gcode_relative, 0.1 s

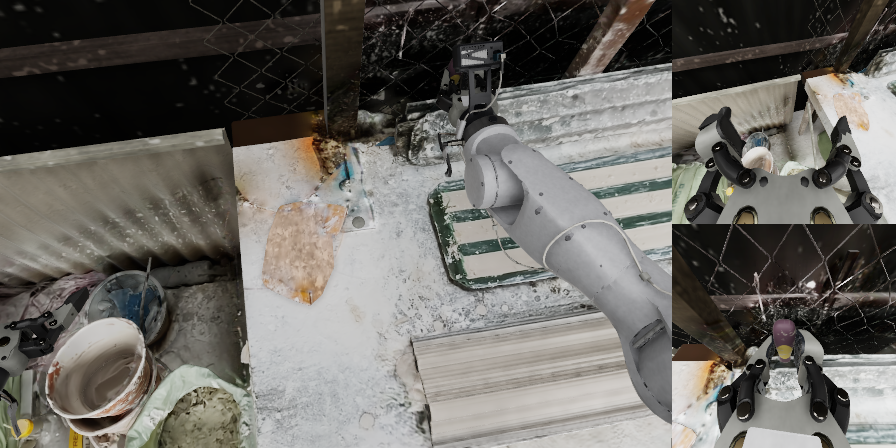R 759 -287 208, 98 0 -19, 0 -100 0, 27. L 460 354 271, 93 -24 -27, -25 -97 -1, 121. Camera 226 6 839, 41 -6 -91, -16 -99 0

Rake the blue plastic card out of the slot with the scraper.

T1 G91 G1 X-0.4 Y-0.3 Z-2.4 A0.0 B0.0 C0.0 S0.0
